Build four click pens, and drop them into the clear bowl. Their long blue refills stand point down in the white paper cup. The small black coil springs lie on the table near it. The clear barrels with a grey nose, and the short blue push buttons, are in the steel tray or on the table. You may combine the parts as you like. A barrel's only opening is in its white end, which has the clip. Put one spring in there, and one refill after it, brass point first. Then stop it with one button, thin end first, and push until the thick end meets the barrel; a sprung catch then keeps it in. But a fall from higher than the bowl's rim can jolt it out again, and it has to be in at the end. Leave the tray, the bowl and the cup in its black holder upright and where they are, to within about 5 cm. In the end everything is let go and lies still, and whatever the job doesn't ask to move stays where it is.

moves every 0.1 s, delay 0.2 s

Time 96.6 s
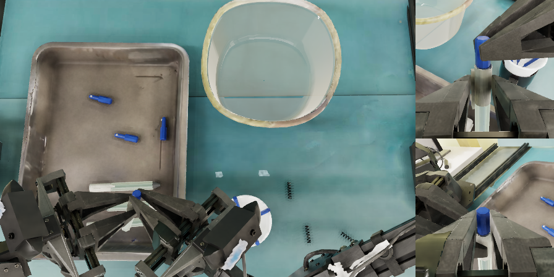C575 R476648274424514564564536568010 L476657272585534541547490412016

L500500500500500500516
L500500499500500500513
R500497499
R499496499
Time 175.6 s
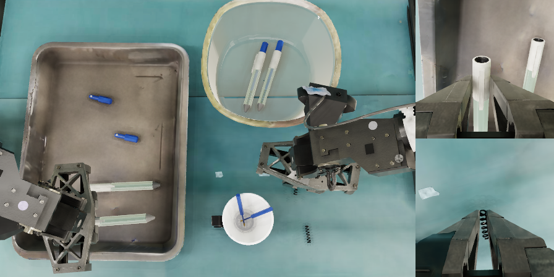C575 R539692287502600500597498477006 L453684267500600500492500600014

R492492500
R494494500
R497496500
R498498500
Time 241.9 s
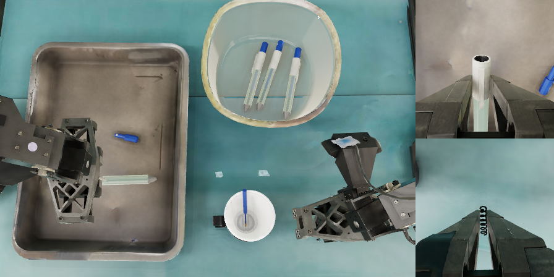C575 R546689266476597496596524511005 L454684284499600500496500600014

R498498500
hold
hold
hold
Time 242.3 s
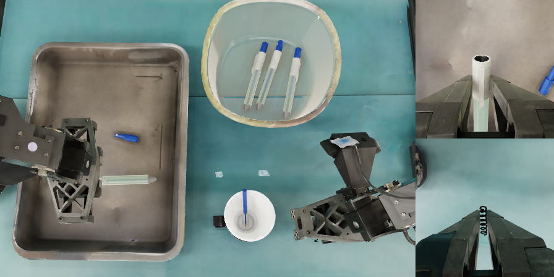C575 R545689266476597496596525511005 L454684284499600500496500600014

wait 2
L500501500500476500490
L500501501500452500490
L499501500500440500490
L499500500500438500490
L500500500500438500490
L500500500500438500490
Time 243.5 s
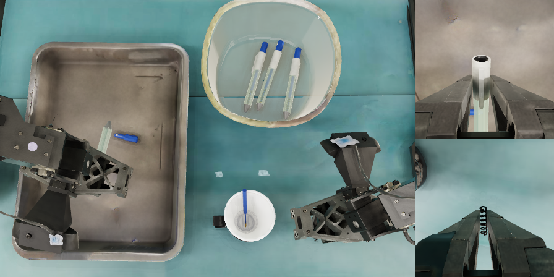C575 R545689266476597496596525511005 L453683284500600500401500489014

L501501499500438500490
L500502499500438501490
L501502499500438500490
L502501500500438500490
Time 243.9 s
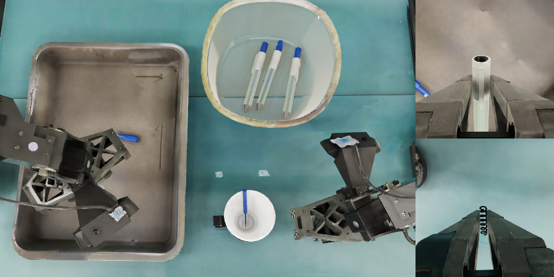C575 R545689266476597496596525511005 L453683284500600500441500419014

R500494500503496501495 L502501500500437500490
R500489500506493503495 L502501501500437500490
R499480499510488506495 L504498499501458496490
R499474498512485508495 L508495499503479492490
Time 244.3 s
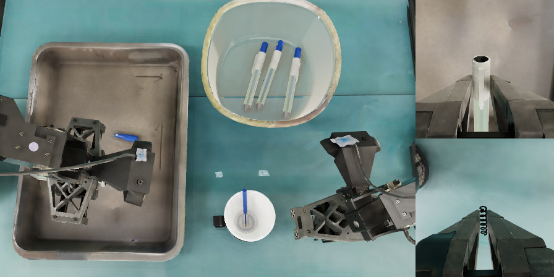C575 R545687267474597498596526515005 L453683283500600501509501400014

R499470498515485509495 L511489496506489486490
R498468499516486509495 L511486494507491483490
R495467499517487509495 L512484493508494481490
R491466500518489510495 L512484494508495480490
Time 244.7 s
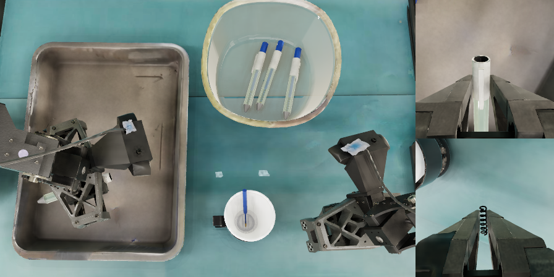C575 R544677267464593509588531535005 L457680282513599507534502406014

R485467501519491511495 L513483494509498479490
R480467501519493512495 L513483494510500479490
R472470503519495512495 L514483493511502479490
R466475504520497512495 L514483493512503480490
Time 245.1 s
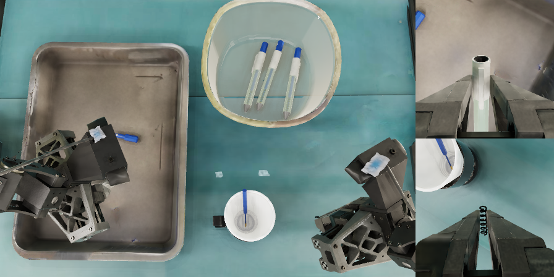C575 R540666267452584523580532551005 L462674280537591518542501409014

R475484502514498509495 L509489496509504487490
R473488501512499508495 L508490497509504488490
R467488502514499509495 L510488498509502486490
R469489502513500509495 L508490497509503488490
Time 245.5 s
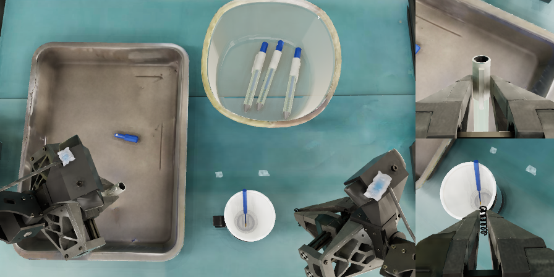C575 R531659269442573536575531558005 L466668278554580526542502409014

R468488504513501509495 L508489496509503487490
R464487505514501510495 L509489497509501485490
R467488504512501509495 L508491497508501488490
R466487506513502510495 L508492496508500488490
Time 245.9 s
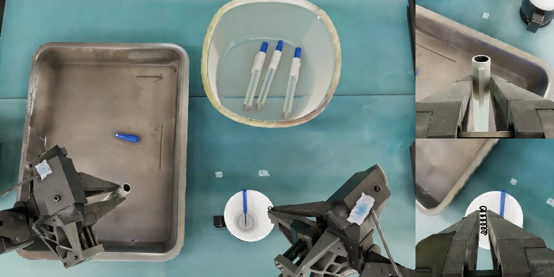C575 R518655270434559547571529564005 L470662275569565532542500409014

R463485506514503512495 L510491496507499485490
R467486506512502511495 L508492497507499487490
R466486506512503511495 L508493496506499487490
R463484506512503513495 L508492497504498485490
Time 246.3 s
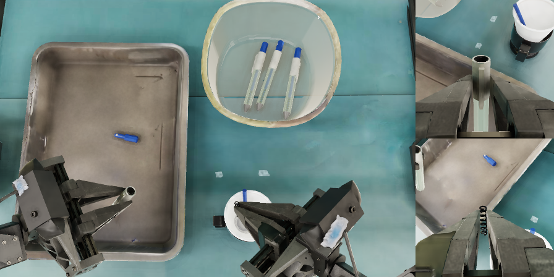C575 R506651271430543556570528566005 L474658274578550537545496411014

R467486506511503512495 L507493497504499487490
R466484506510503513495 L504500496504500490490
R464483505510504514495 L501507495504500492490
R468484506509504513495 L499509496503500494490
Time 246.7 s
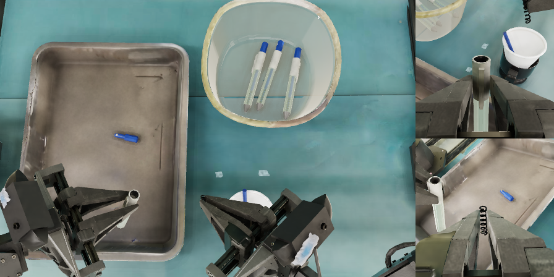C575 R494648273427526563568529567005 L476656272584538540547488413014

R472485505508503512495 L499506498504501497490
R476486504507502511495 L499504500504501499490
R478486503506502511495 L499504501503501500490
R482487503505502509495 L499504502503501501490
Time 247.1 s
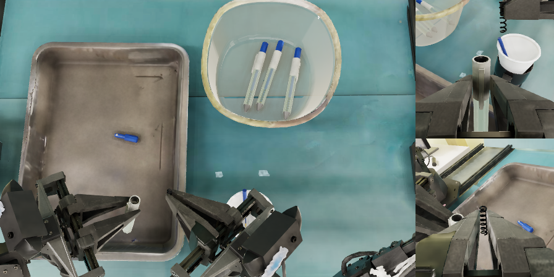C575 R485645274427512567567531567005 L476657271585534541547487413014

R486489502504502508495 L499503501503501501490
R490490502503501506495 L499503501
R493494500502501505495 L499502501
R495497500501501504495 L499502501
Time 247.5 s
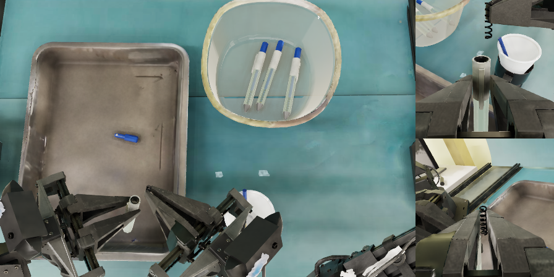C575 R480643275427505569566533568005 L476657271585534541547488413014

R495499499501501504495
R495500500501501504495
R494499500501500504495
R496498501501500503495
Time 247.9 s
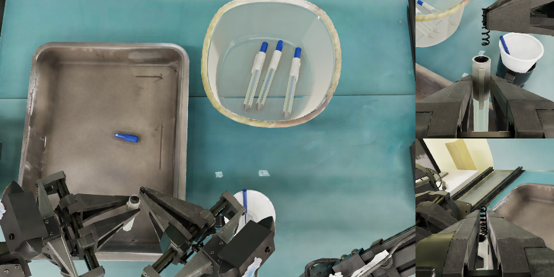C575 R478645274428503569566534567005 L476658271585533541547489412014

R498495501
R500494500
R500493500
R500493500
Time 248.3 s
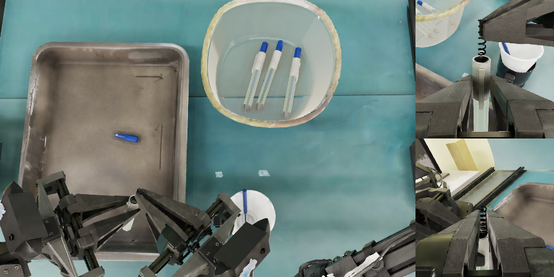C575 R477646274428502569565534568005 L476658271585533541547489412014

R500494501
R500495501
R500496501
R500497501
